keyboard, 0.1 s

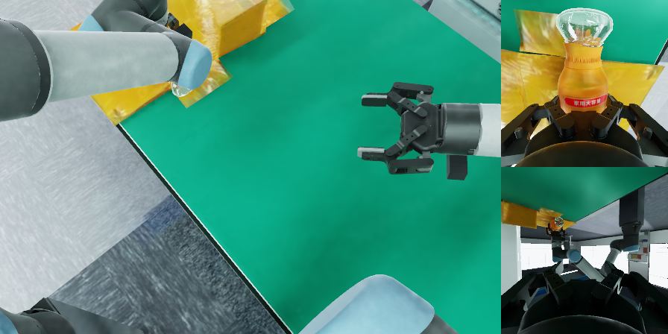R 174 585 339, -96 21 17, -17 0 -99, 85. L -225 810 651, -16 97 16, -70 0 -71, 85. Camera 841, 0 91 42, 100 0 0

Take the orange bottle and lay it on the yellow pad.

L> d2 r15 s3
